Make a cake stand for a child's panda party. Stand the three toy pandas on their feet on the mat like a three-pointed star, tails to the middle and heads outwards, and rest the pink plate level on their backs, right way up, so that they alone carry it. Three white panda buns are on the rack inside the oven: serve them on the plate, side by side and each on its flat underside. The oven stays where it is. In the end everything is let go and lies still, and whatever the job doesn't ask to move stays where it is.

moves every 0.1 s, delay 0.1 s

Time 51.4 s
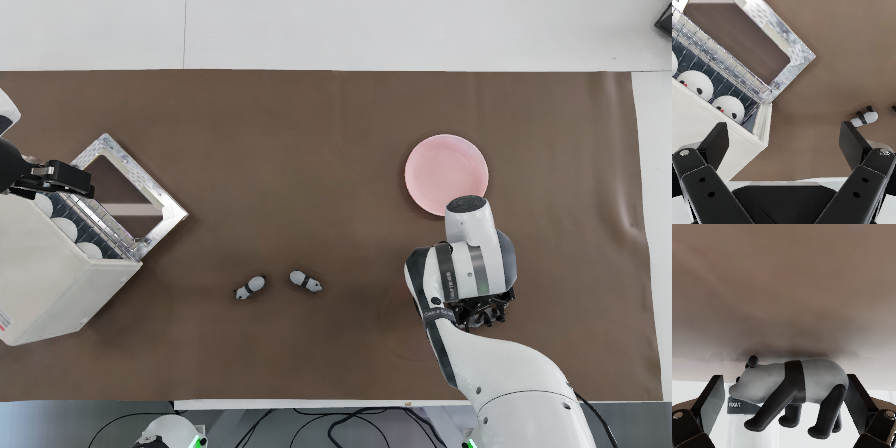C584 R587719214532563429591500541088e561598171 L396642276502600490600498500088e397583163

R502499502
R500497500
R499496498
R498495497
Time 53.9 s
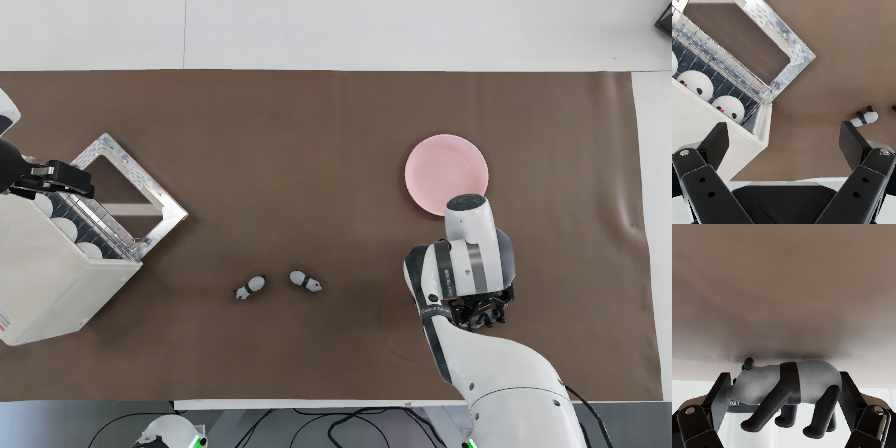C584 R587718214532562429591500540080e560599171 L396642276502600490600498500088e397583163

R501501502
R501501502
R501501502
R501501502
R501501502
R501501502
R501501502
R501501502
R501501502
R501501502
R501494502
R501486501
R498465502501499500490
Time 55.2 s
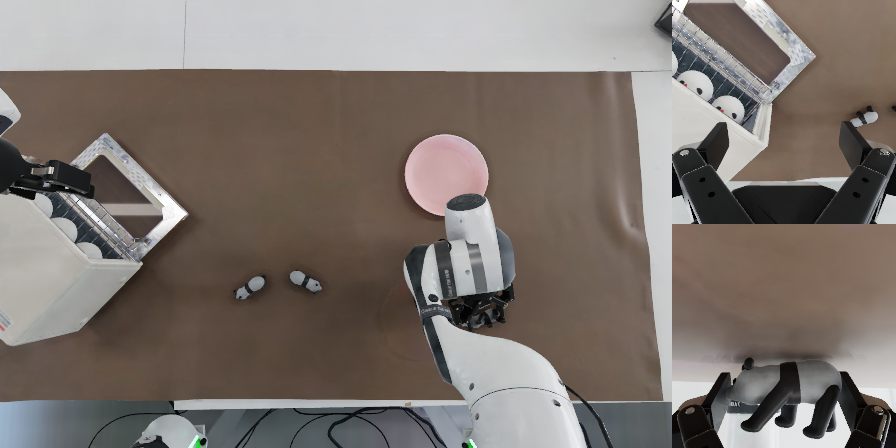C584 R587718215532563429592499540080e561598170 L396642276502600490600498500088e397583163

R495444500501500500490
R471440507507502504490
R449444514512505507490
R431460521517507510490
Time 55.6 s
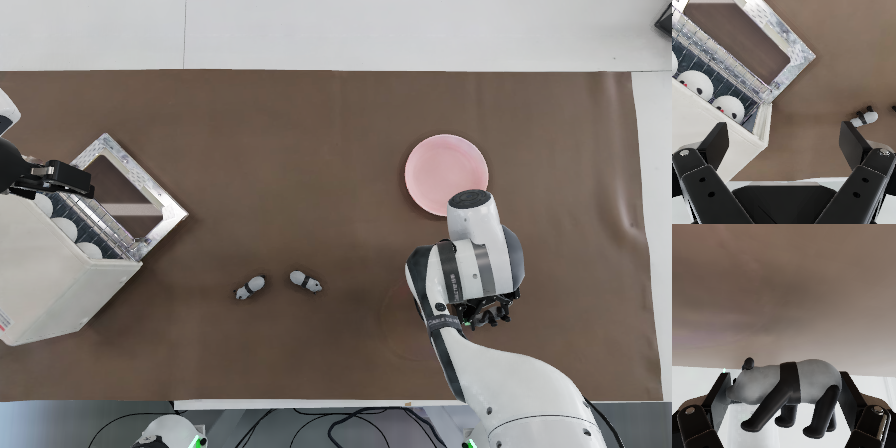C584 R582707218531569434592497540080e566593166 L396642276502600490600498500088e397583163

R424474524520507511490e543476484
R420486527521507511490e533483488
R417493528522508511490
R415495528521509511490
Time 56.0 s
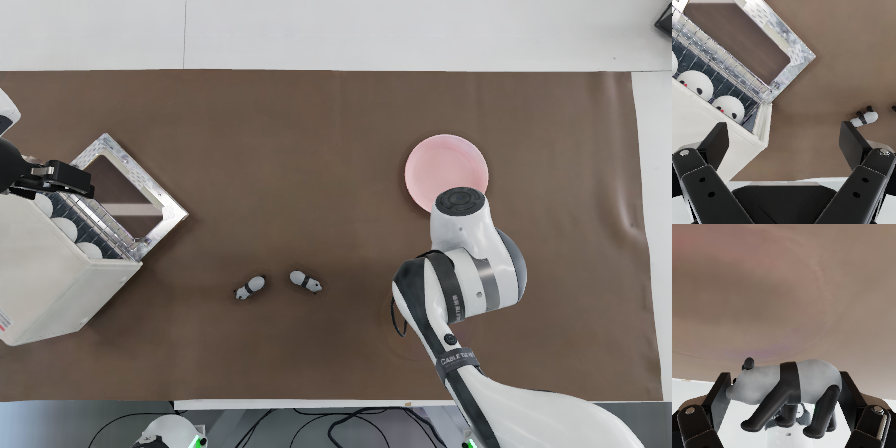C584 R560703228520585452594497534080e576586160 L396642276502600490600498500088e397583163

R415496528522509510490
R416496529522508509490
R416496529522508508490
R416496529521508508490
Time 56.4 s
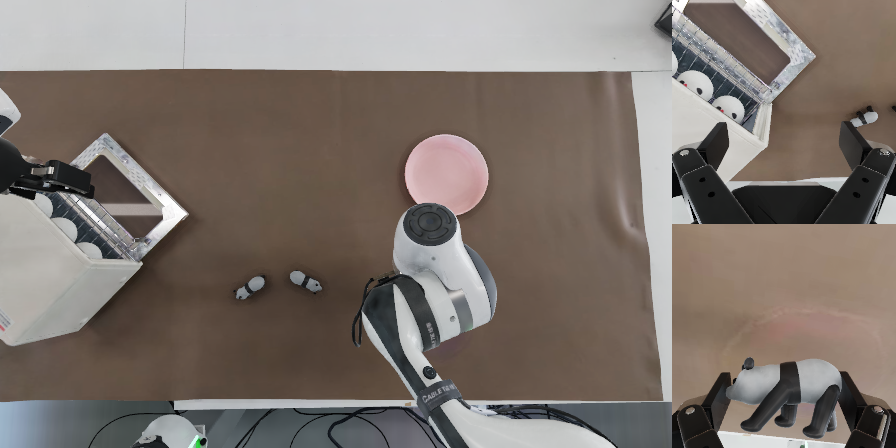C584 R535703238508597475597498525080e577585157 L396642276502600490600498500088e397583163

R417497530521508507490
R419499533522508505490
R420503536523508503490e454519494
R420507538524508501490e444526494
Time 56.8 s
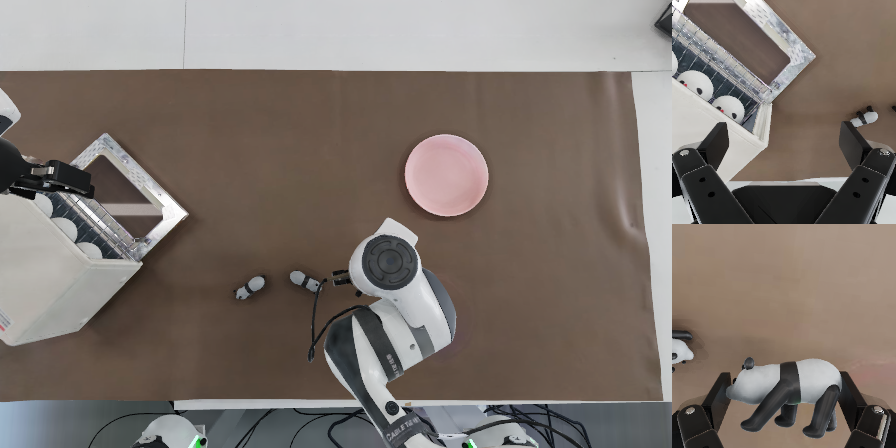C584 R510700246497600499598504517080e572587155 L396642276502600490600498500088e397583163

R419511539524508500490
R421513542525508498490
R422514544525508497490
R421515543525507496490
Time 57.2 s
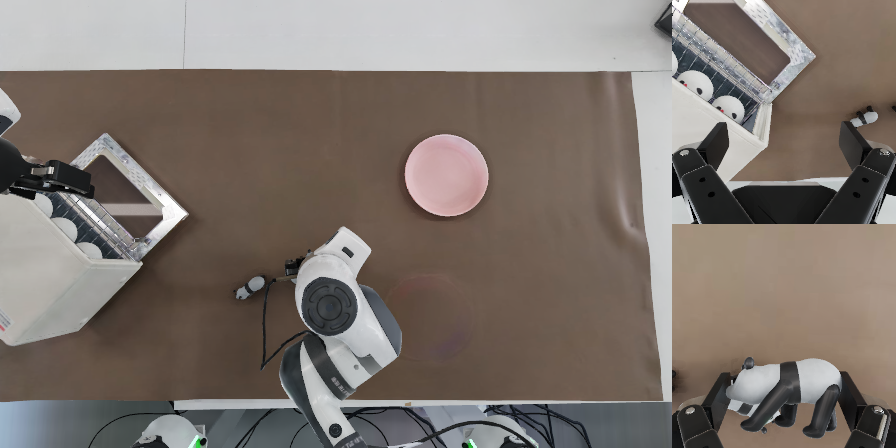C584 R487700255492597524599506509080e559593152 L396642276502600490600498500088e397583163

R420516543526507496490
R438527535520505495490
R456538528515504494490
R477545520509502494490
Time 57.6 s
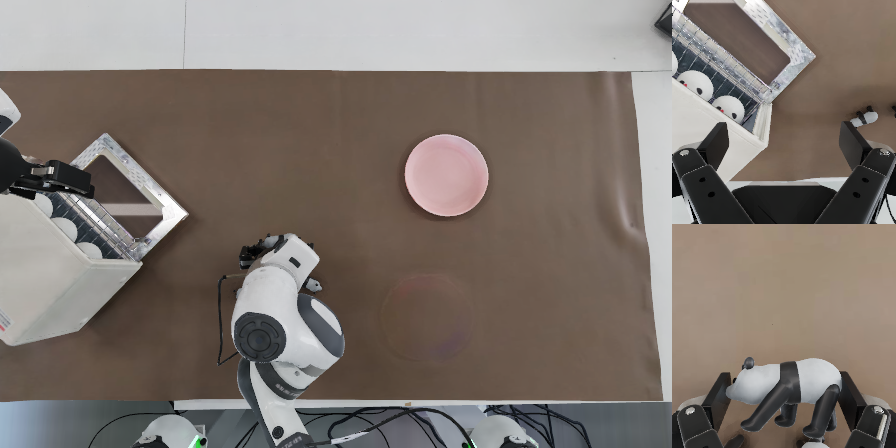C584 R467704263494589544600505504080e543606149 L396642276502600490600498500088e397583163

R489545515505501495490
R495537511502501497490
R497530508
R497524506e492515511
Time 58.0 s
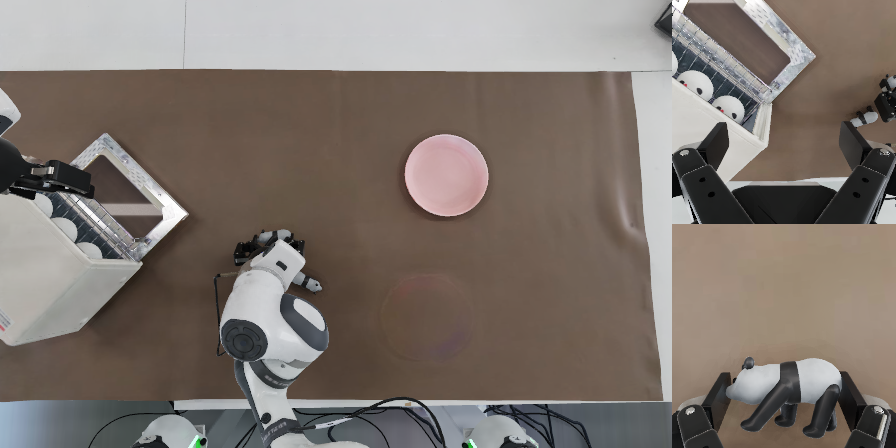C584 R465713266496587549600502503080e536614149 L396642276502600490600498500088e397583163

R497521505e493514510
R497521504
R498521504499500497490
R498521504499500497490
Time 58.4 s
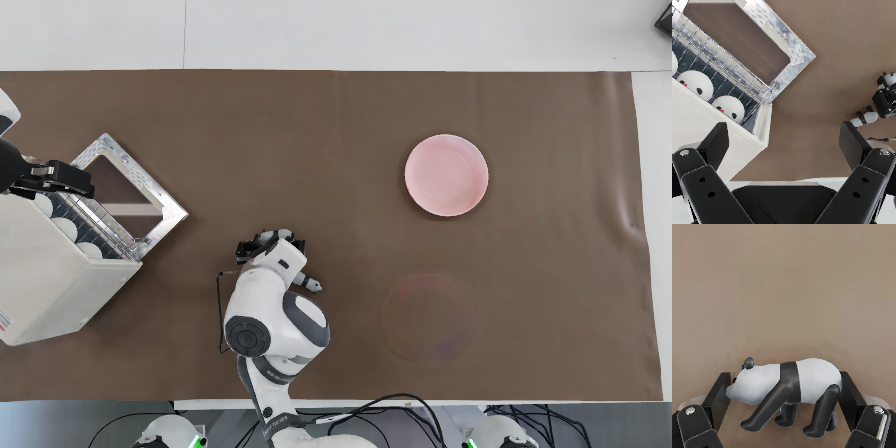C584 R465715266496587549600504503080e536615150 L396642276502600490600498500088e397583163

R498522504499500497490
R498522505499500497490
R498522506500500497490
R498520506500500497490
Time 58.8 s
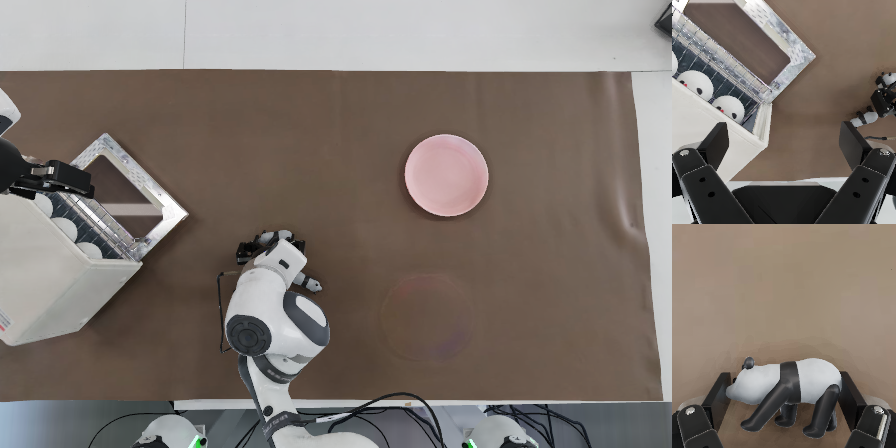C584 R465717265495587548600504503080e536615151 L396642276502600490600498500088e397583163

R498519506500500497490
R498518505500500497490
R498517505499500497490
R498516505499500497490
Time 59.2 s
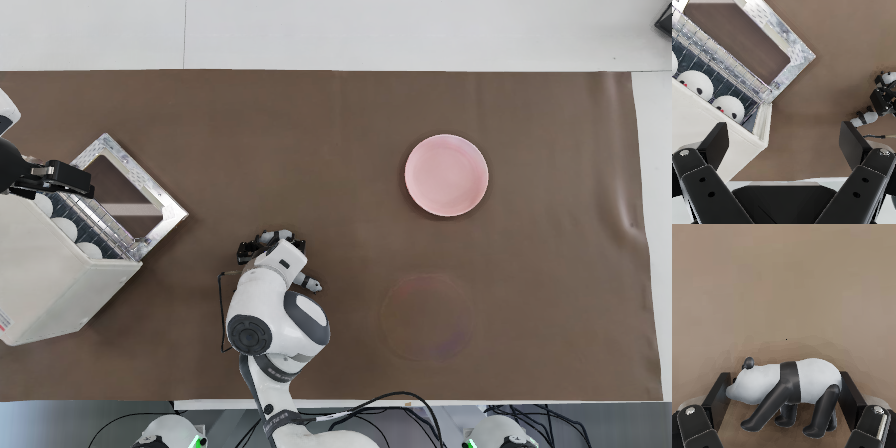C584 R465717266495587549600503503080e535616151 L396642276502600490600498500088e397583163

R498516505499500497490
R499514505499500497490
R499511503
R499506501
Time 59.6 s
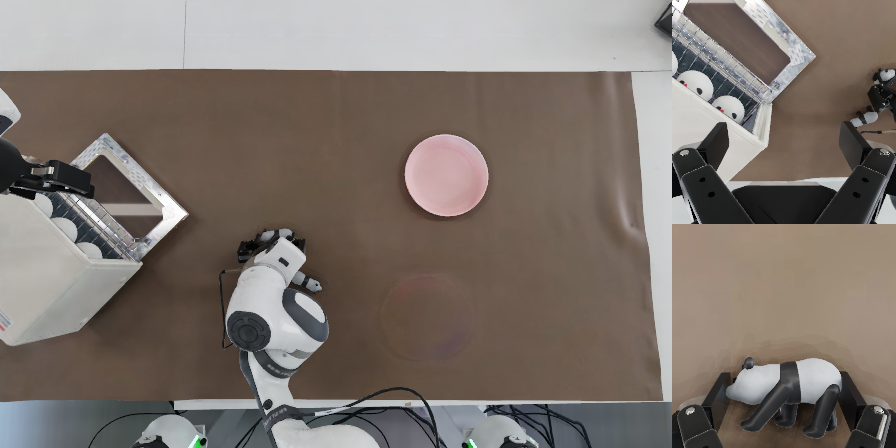C584 R464721267497587549600502503080e534618152 L396642276502600490600498500088e397583163

R500503498
R502503497
R502503496
R502503496
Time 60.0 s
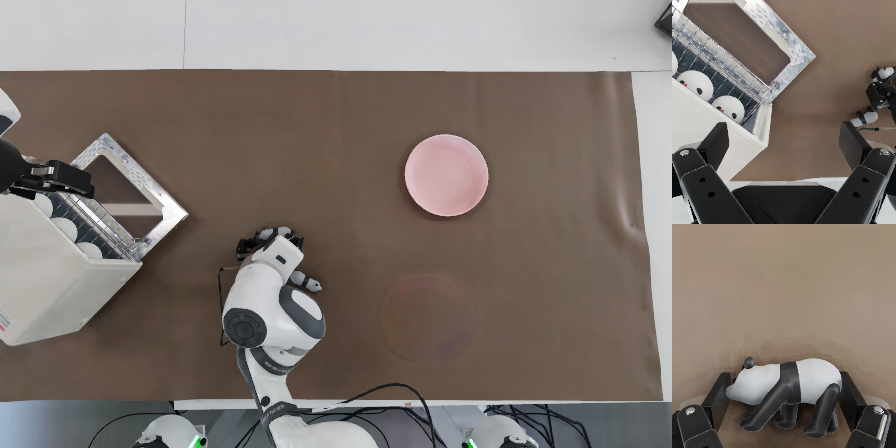C584 R464721268497587549600501503080e533619153 L396642276502600490600498500088e397583163

R502503496
R501502498
R500501499500499499490
R500501499500499499514
R500501499500499500509
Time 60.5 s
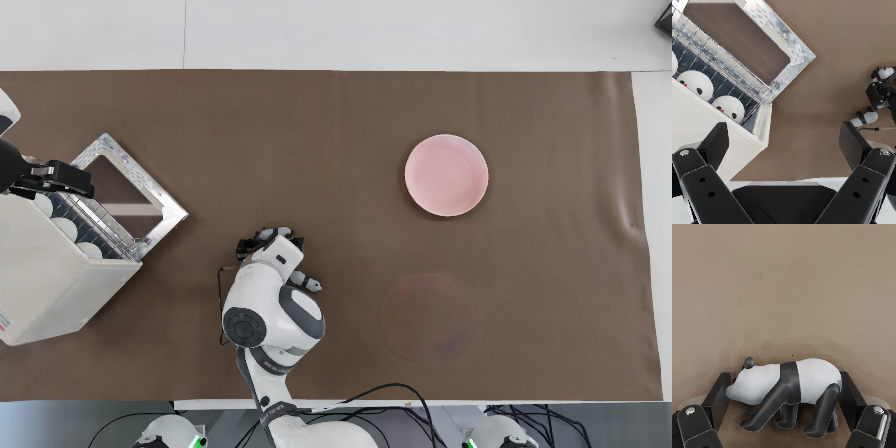C584 R464721268498587548600501503080e533619153 L396642276502600490600498500088e397583163

R500501499500499500509
R500501499501499500506
R500498501
R499495501
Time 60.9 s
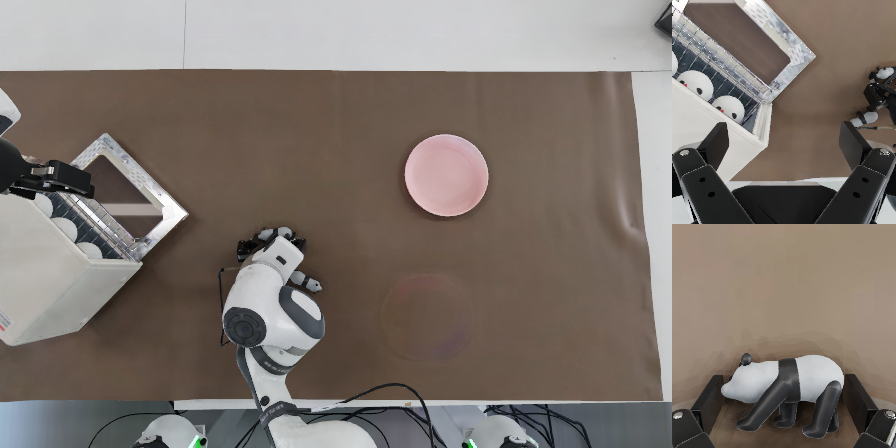C584 R464722267498588548600501503088e533620152 L396642276502600490600498500088e397583163

R499494501
R499494501
R500495501
R501496500
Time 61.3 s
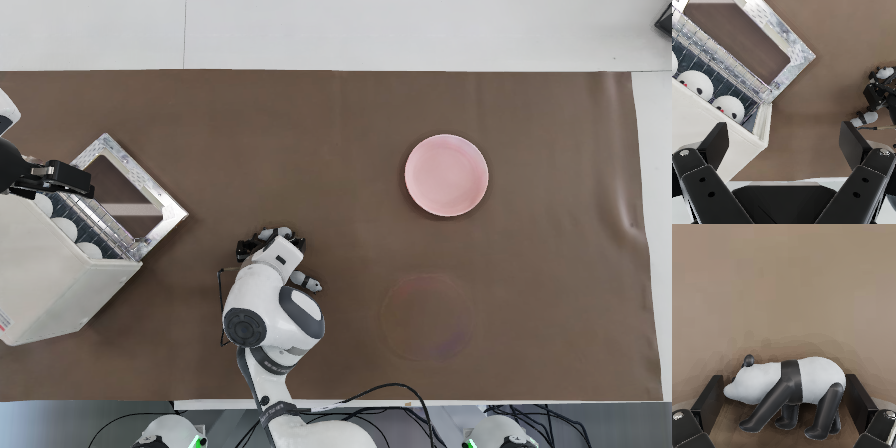C584 R463722267497587549600501504088e533620152 L396642276502600490600498500088e397583163

R502497499
R502497497
R502496496
R503489492
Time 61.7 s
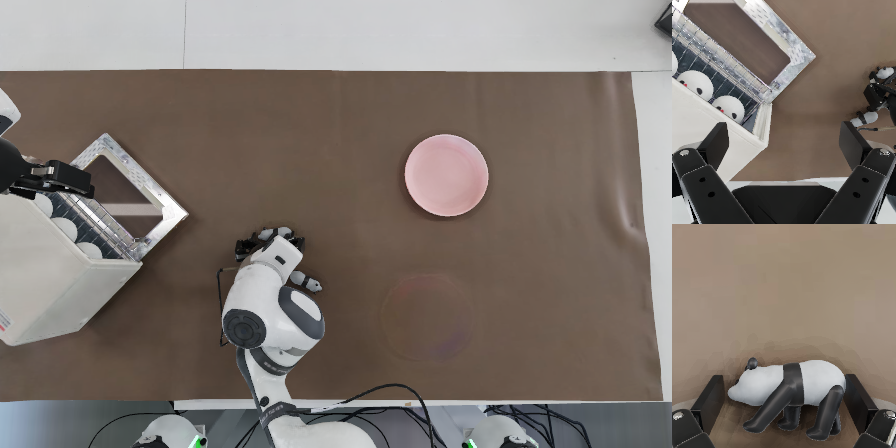C584 R463721268497587550600501504088e533619152 L396642276502600490600498500088e397583163

R504483488
R508463485498501500500 L506505499498500500500
R513445481496501499500 L512511498496500500500
R541446481491502499500 L529526495491500500500
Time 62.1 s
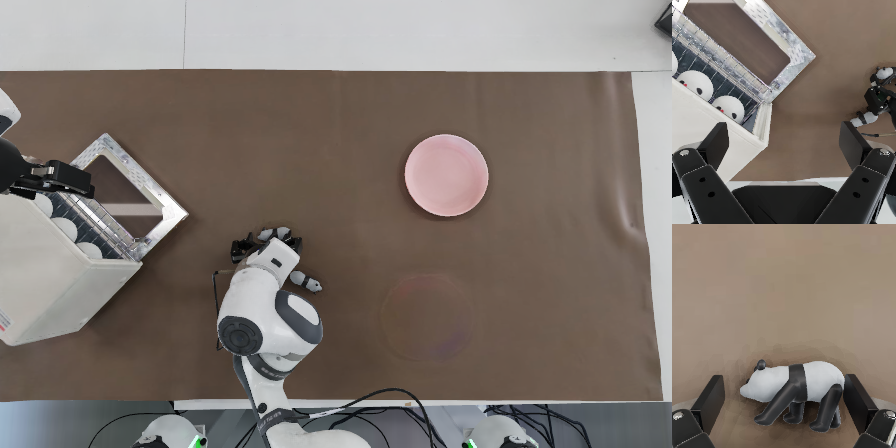C584 R462713267497585552600501504088e535616149 L396643276502599490600498500088e398583164

R567454481486501499500 L544540493486499501500
R590468483482500499500 L559553491482498501500
R601478482481499498500 L567561491479498501500
R601481478480499499500 L569563491478498501500
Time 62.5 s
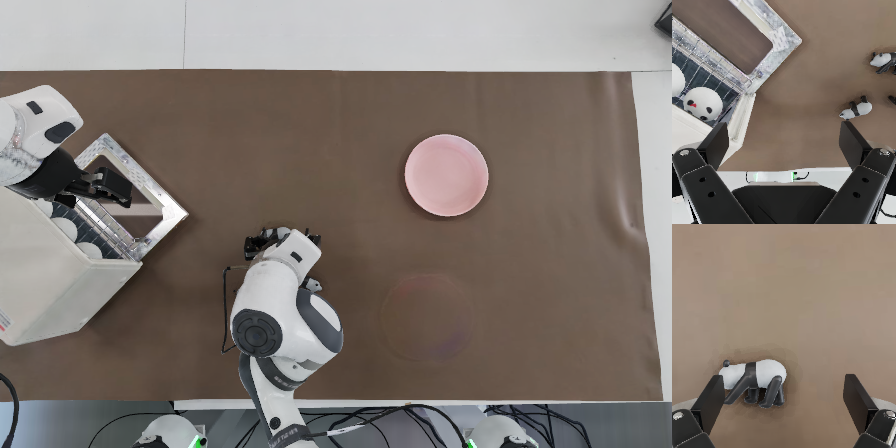C584 R481700268499590543600500502088e546603149 L410656272501597475600499500088e400586171

R596481475480498499500 L569561493477498500500
R591479474481498500500 L569559494477498500500
R588477474482498501500e599454518 L569558495477497500500
R585473475484497502500e610460520 L569558496478497500500
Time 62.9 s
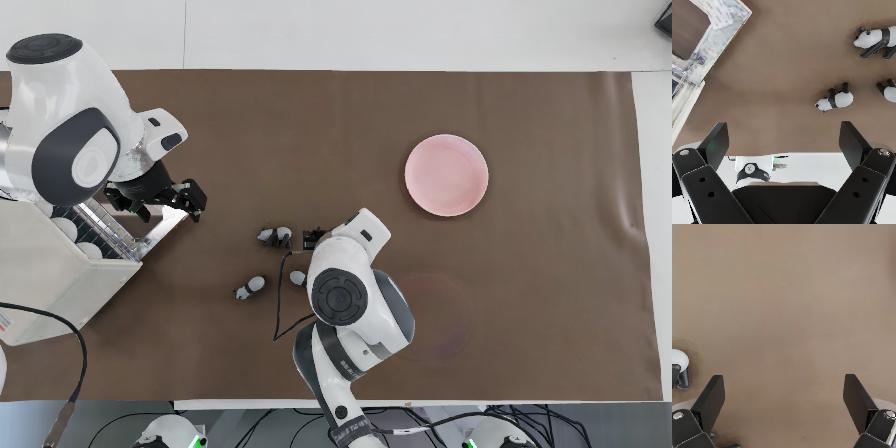C584 R510694267502596529600498500088e566590153 L430675268500589454600500500088e406596185

R583470475485497503500 L570558496478497500500
R581464477487498504500 L567557496479498500500
R579460479488499505500 L565557497480498500500
R576455481491499506500 L555554499485498500500
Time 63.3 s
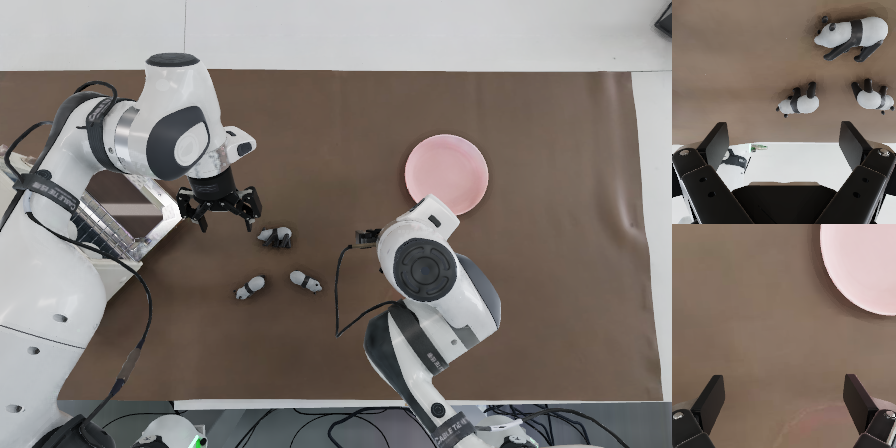C584 R536686264505598517600495502088e592583157 L450693264500577436600501501088e413611200

R575451484493500506500 L546551501489498500500
R573446486497500505500 L534542502494498500500
R572442488499500504500 L525532502497497500500
R573440489501500503500e576515468 L518519502498497500500
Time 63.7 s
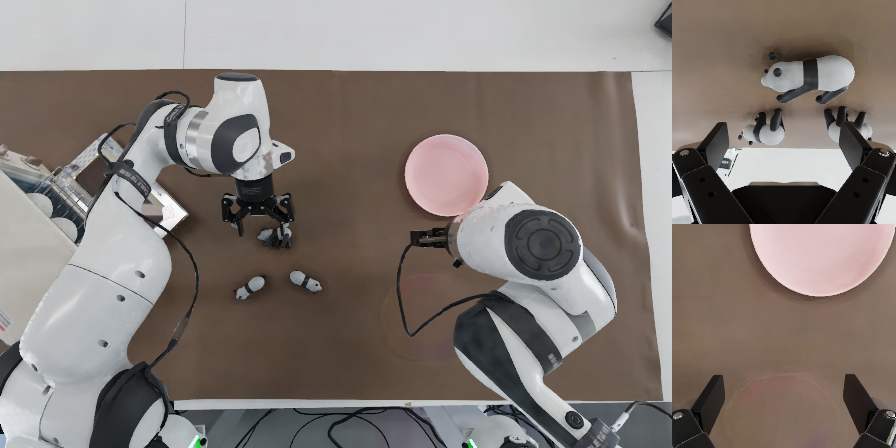C584 R558673262501600509600498503088e619583156 L461709263499571429600502500088e419625208

R574438491503500502500e564515464 L514511502
R577436494504500501500 L511504503
R579434496505500500500 L510502502
R580434497505500499500 L509501502
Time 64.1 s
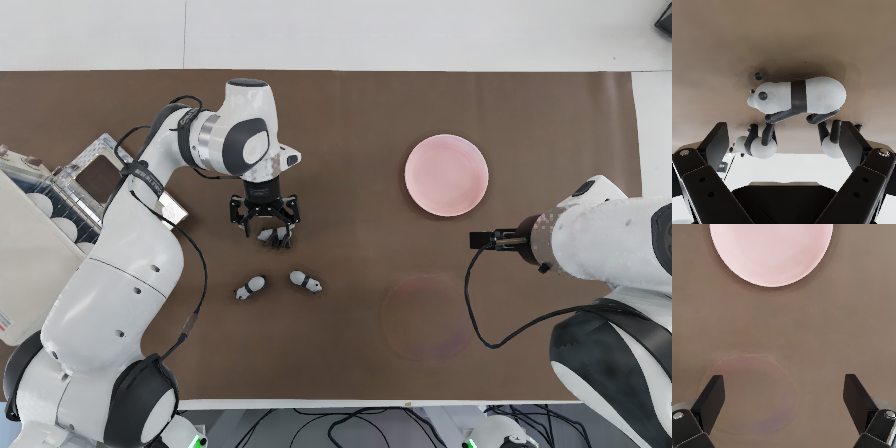C584 R578658260498600508600501503088e634586149 L462712264499570429600502501088e420629209

R580434496504500499500 L509501502
R576447496504501498500e526512473 L509501502
R571459496504501498500e521511475 L509501501
R552484497504501497500 L507502501
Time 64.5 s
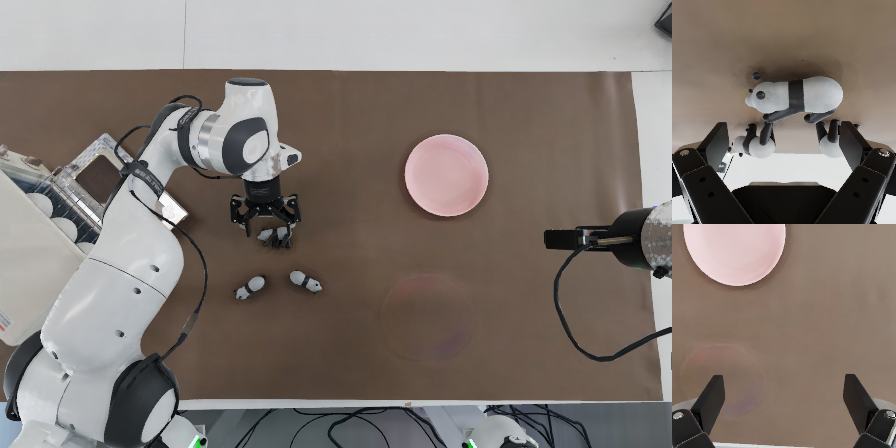C584 R598644260496600509600503504088e642589143 L463712264500570429600502502088e420629209

R535503496504501497500 L505502501
R520510496503501496500 L502501501
R513512497503501497500
R510506498504501497500
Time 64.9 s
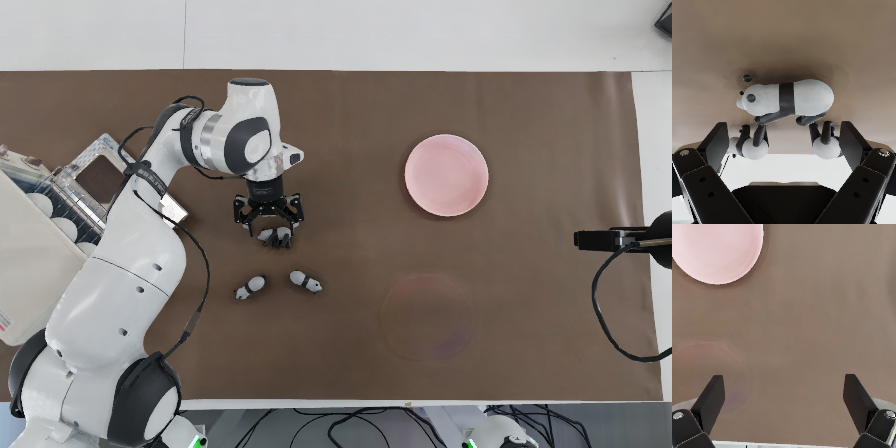C584 R604646259497600508600502504088e643589140 L464712264501570429600502503088e420630210

R511500500505502498500
R511496500505502498500
R512495500505502498500
R512495500505502498500
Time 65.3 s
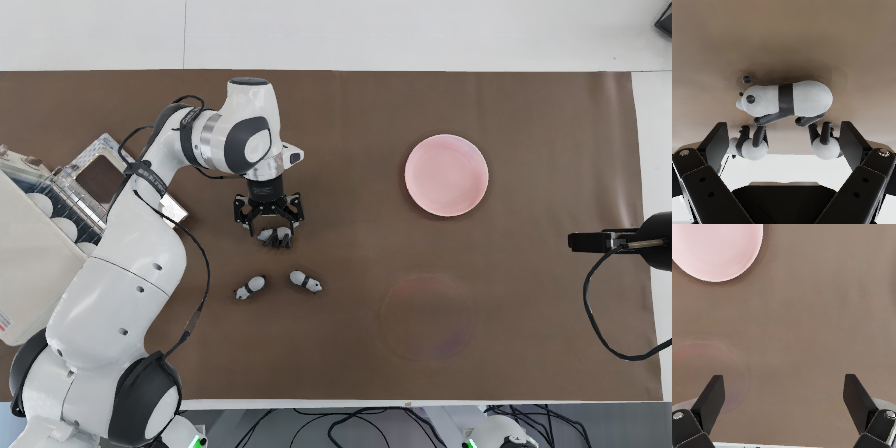C584 R604648259498600508600502505088e643590140 L464712264501570429600501503088e420630210

R512495500505502498500
R509495499504502499500
R505495497503502500500
R502497497
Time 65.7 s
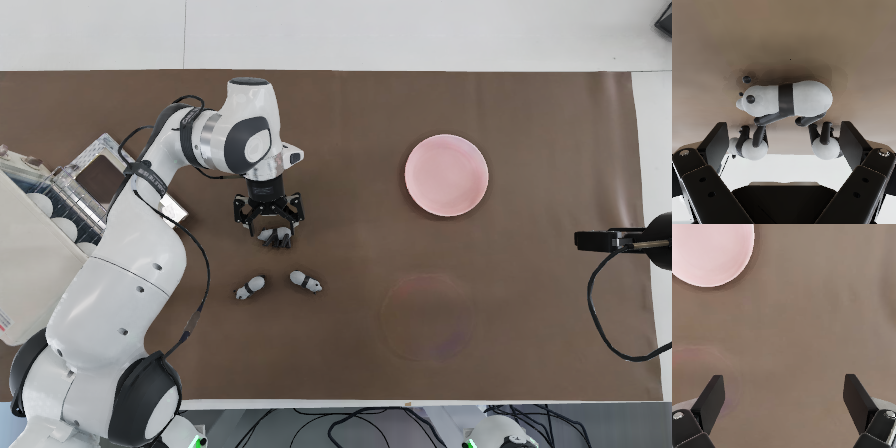C584 R607647260500599512600500503088e645591139 L464712264501570429600501503088e420630210

R500499498
hold
hold
hold
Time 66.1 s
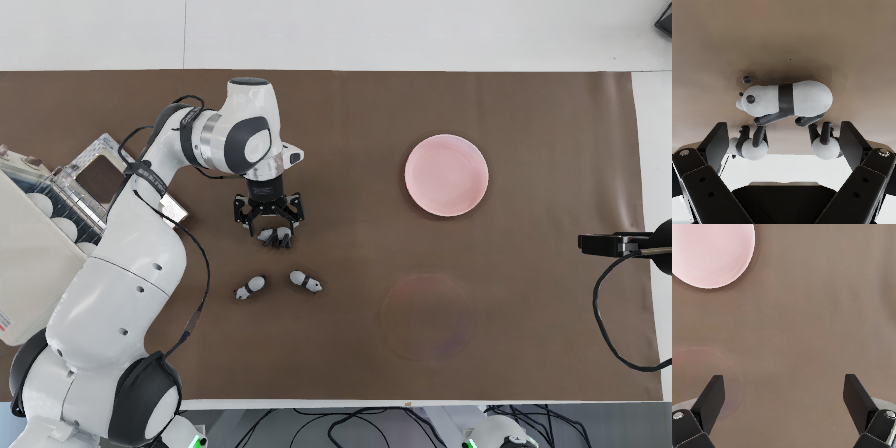C584 R607646259499599513600501503088e647592137 L464712264501570429600501503088e420630210

R500500502
R501500502
R501500502
R501500502
R501500502
R501500502
R501500502
R501500502
R501500502
R501500502
R501499502
R501499502
R501498502
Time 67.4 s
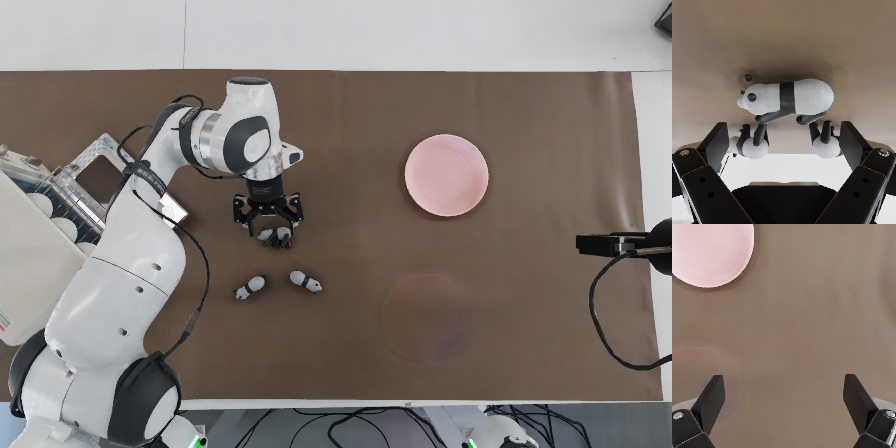C584 R607647259500599512600500503088e646591138 L464712264501570429600501503088e420630210

R501498502
R501498501
hold
L500504498500498500500
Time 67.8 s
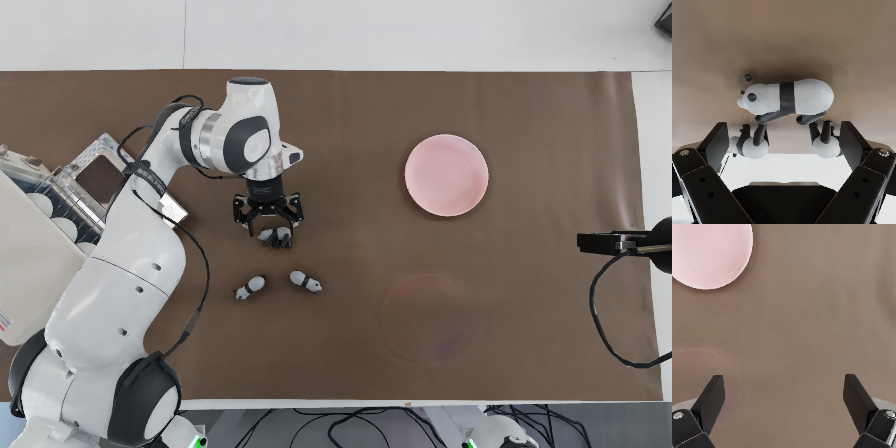C584 R607646259500599513600499502088e646591138 L464712264501570429600501503088e420630210

L500506497500496499500
L501507497501495499500
L501509498501494500500
L501509498501495500500
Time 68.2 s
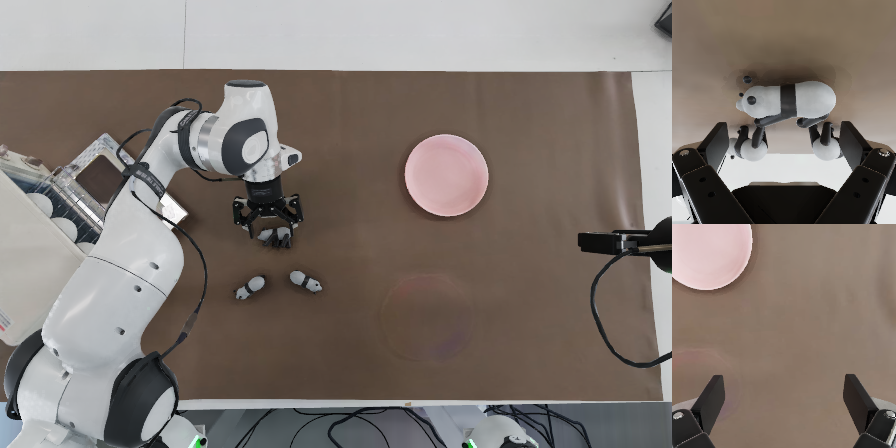C584 R607646260500599513600500502088e646591138 L464714263504570428600501506088e419629209

L502509499501496500500
L502510499502497500500
L502511500
L502509500
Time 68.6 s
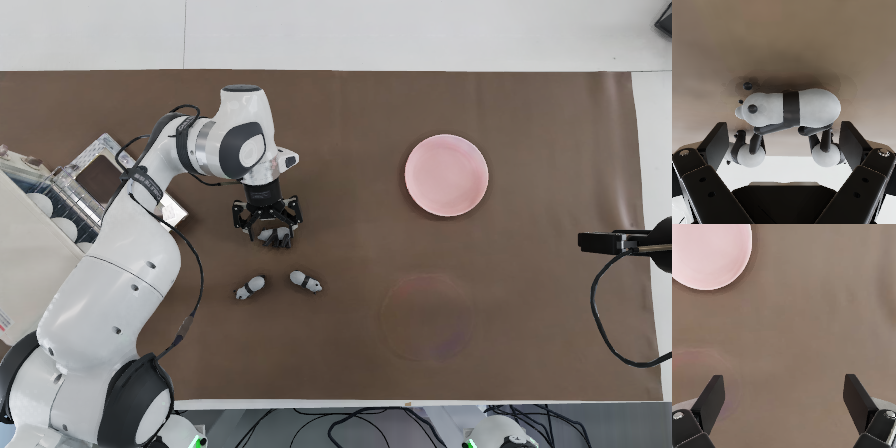C584 R607646260500599513600500502088e646591138 L464716262505570428600501508088e418628209

L502509500
L502509501
L502510502
L502510503
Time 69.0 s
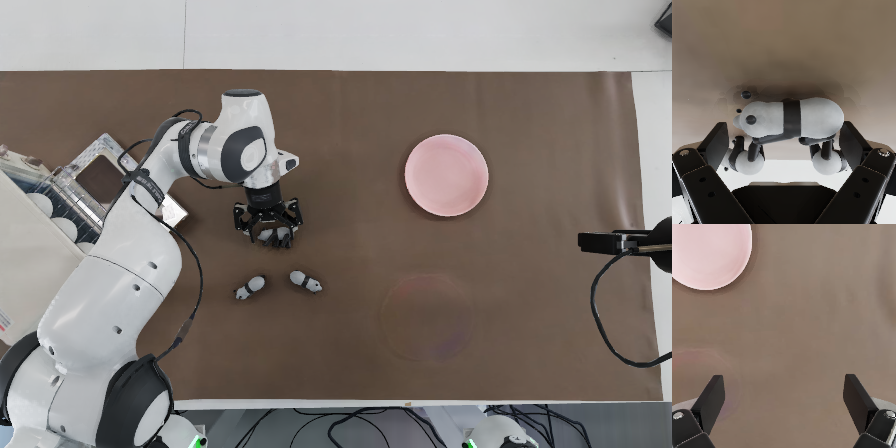C584 R607646260500599513600500502088e646591138 L464718261505570428600501509088e418627209

L502510503
L502511504
L502512504
L502512504
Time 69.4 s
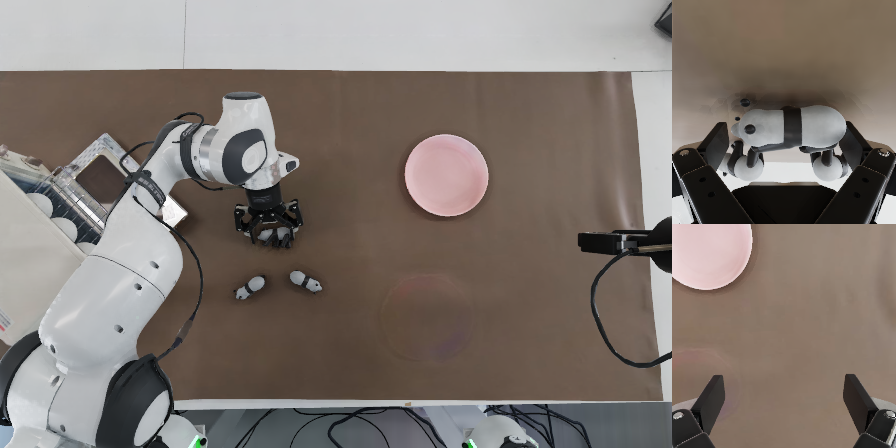C584 R607646260500599513600499503088e646591138 L464720261506570429600501509088e418627209

L502513505
L502514505
L502512506
L502511506
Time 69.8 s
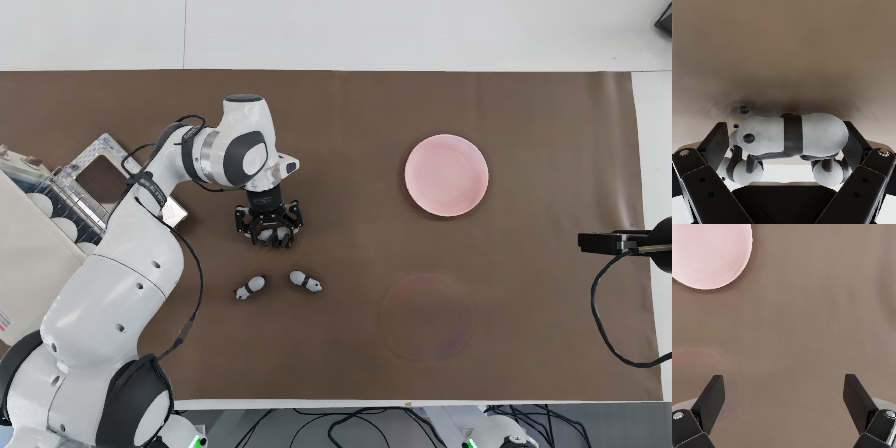C584 R607646259500599513600500503088e646591138 L464721260506570429600501509088e418627209

L502510506
L502509507
L502509507
L502509507
L502508506
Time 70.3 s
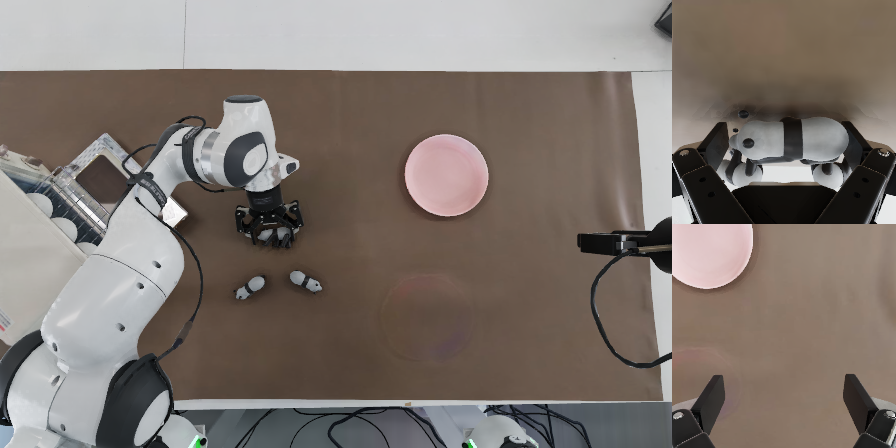C584 R607646259500599512600500503088e646591138 L464722261506570429600501510088e418627209

L502507505
L502510505
L502513505
L502513505
L502513505
L502513505
L502513505
L501513505
L502513505
L502513505
L501513505
L502513505
L502513505
L502513505
L502513505
L502513505
L502513505
L502513505
L502513505
L502513505
L502513505
L502506506
L502499506
L502499506
L502499505
L501498504500501500460
L501498504500501500460
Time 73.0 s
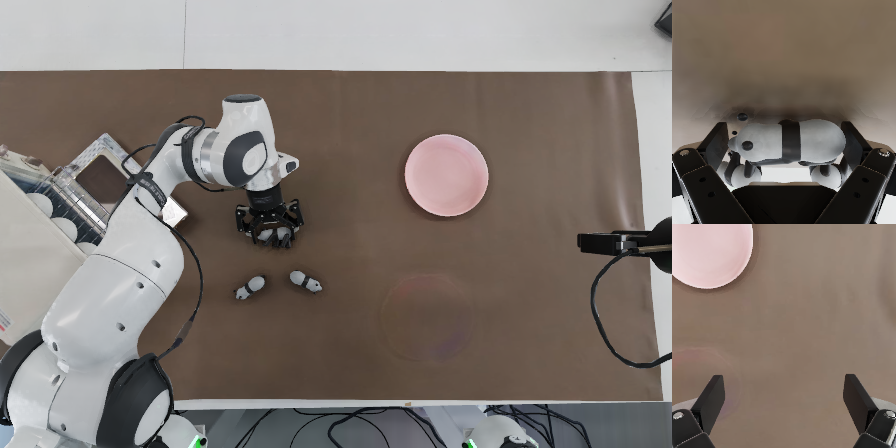C584 R607646259500599512600500503088e646591138 L464722261507570429599501510086e418627209

L501499504500501500460
L499501501500501501460
L499500501500501501460
L499500501500501501460
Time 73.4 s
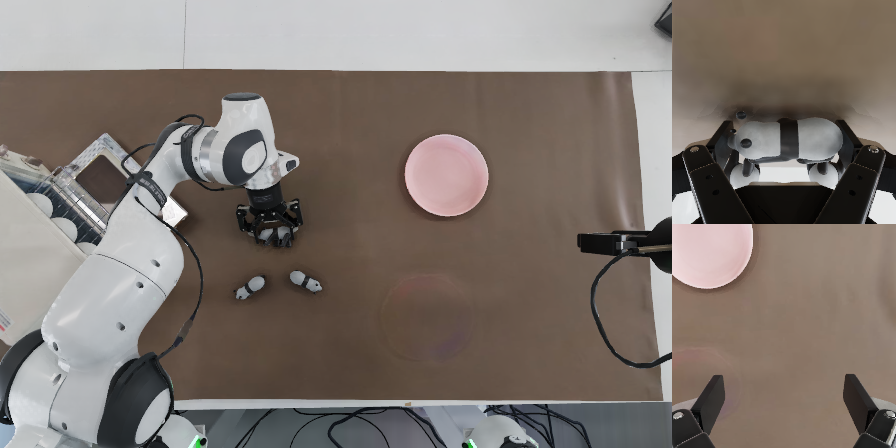C584 R607646259500599512600500503088e646591138 L465721262507571429599500510081e418628209

hold
hold
hold
hold
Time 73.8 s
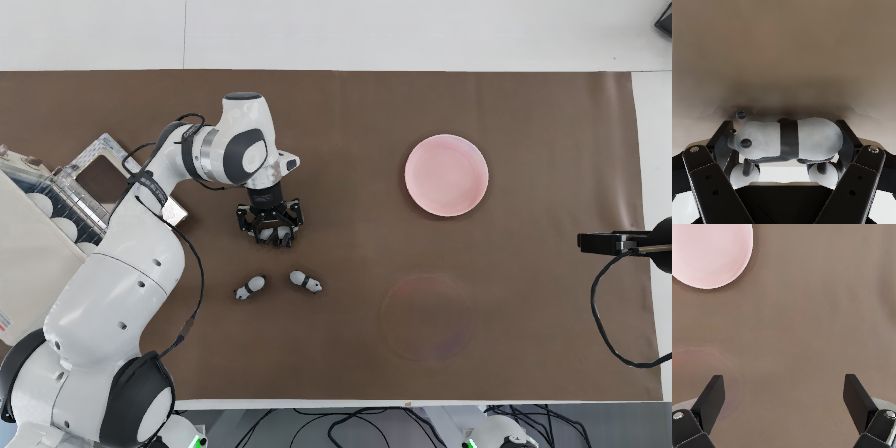C584 R607646259500599512600500503088e646591138 L465721262507570429599500510081e419628209

hold
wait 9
L499493500
L499485500
L499465497505504500490
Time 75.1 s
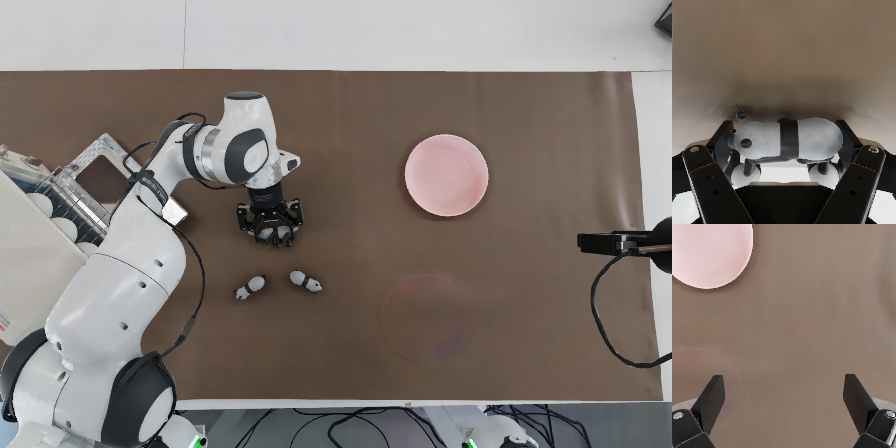C584 R607646259500599512600500503088e646591138 L464721262505571430600501509081e419627209

L499444495509508499490
L498436488517516497490
L495435480524524495490
L493443472528528492490
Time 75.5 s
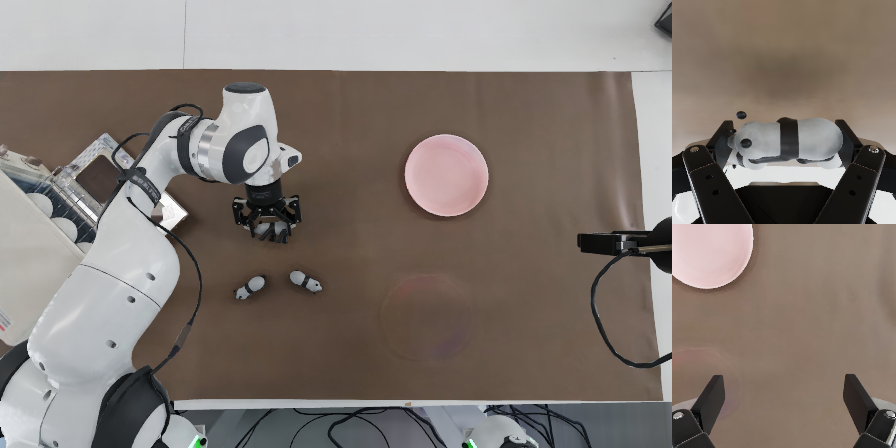C584 R607646259500599512600500503088e646591138 L464709265498580440600501497081e419617202

L490451464529529490490
L487460461528530488490
L484467461528530486490
L485476466527530484490
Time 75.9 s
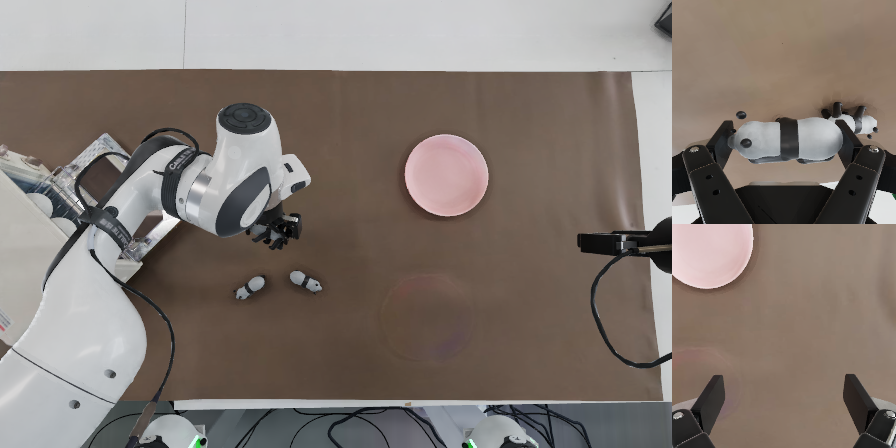C584 R607646259500599512600500503088e646591138 L464696262493594468594496467081e415596182

L486481470526529482490
L489489476525529480490
L493494480523528477490
L497501485521528475490
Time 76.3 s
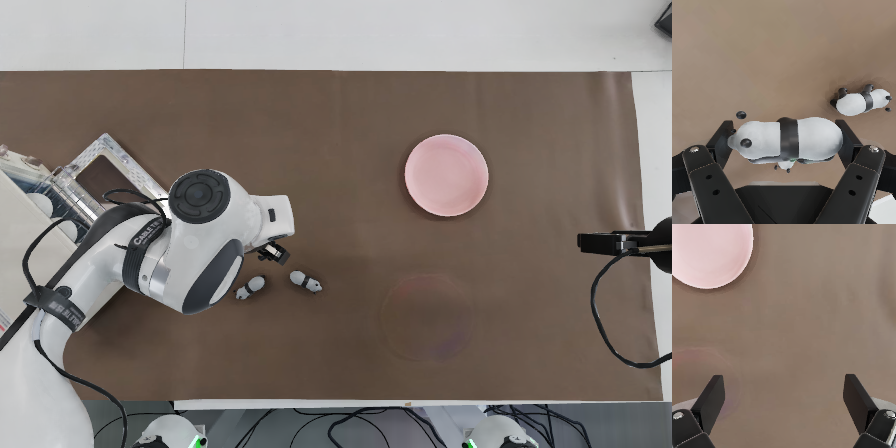C584 R607646259500599512600500503088e646591138 L462692259505600494578492438081e409584163

L499506490519527474490
L501512497517527472490
L502516502515525473490
L501512503512518480490
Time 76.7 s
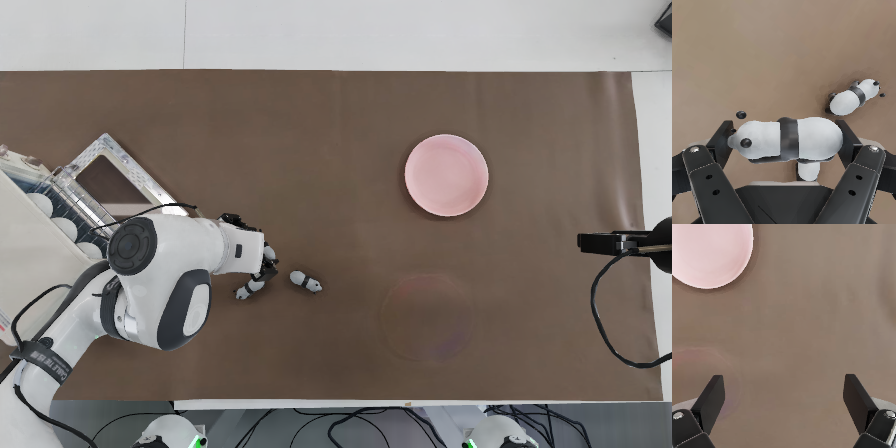C584 R607646259500599512600500503088e646591138 L464695258533594504552485416081e406581156

L504515508511518479490
L510518512510520475490
L513523516508524470490
L513529520506526468490
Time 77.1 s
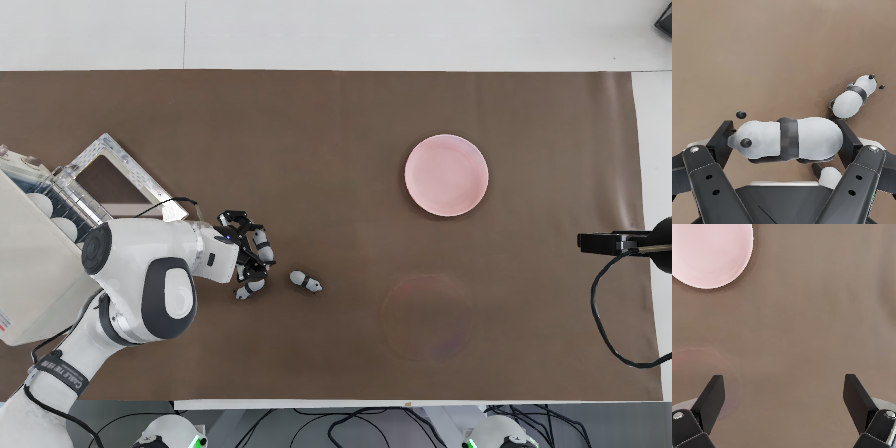C584 R607646259500599512600500503088e646591138 L465701259554584503529485406081e405583161

L510531522504519475490
L509532523503511482490
L510525518502504489490
L512514512501501493490
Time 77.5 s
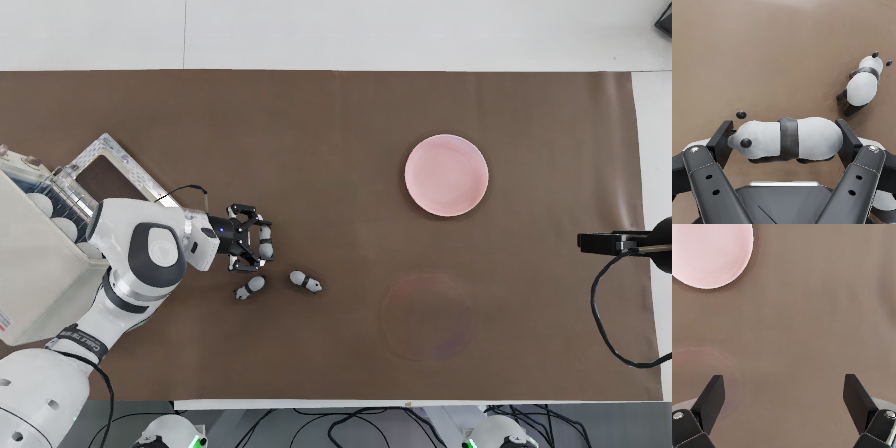C584 R607646259500599512600500503088e646591138 L465713262568573493508483402081e406588174

L510503508501499494490
L509497506502498495490
L508496505502498495490
L507498504502498495490
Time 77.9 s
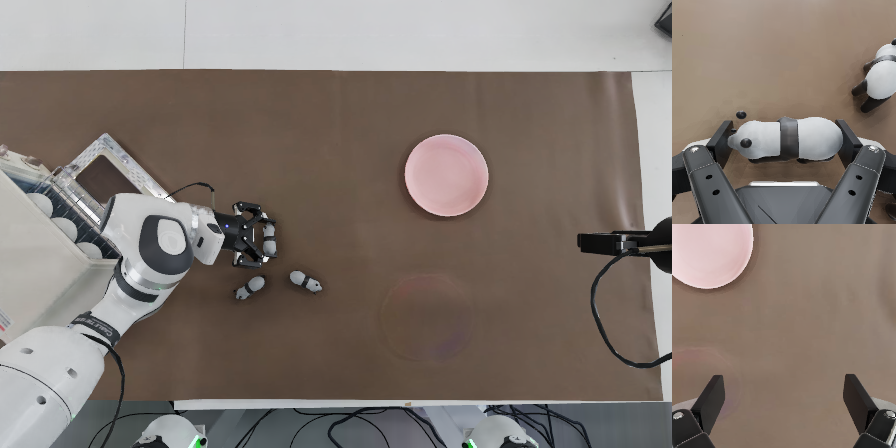C584 R607646259500599512600500503088e646591138 L466716263568573492507482402081e407591179

L507501504502498495490
L507503504501498496490
L507502504501497496490
L507501505502497496490
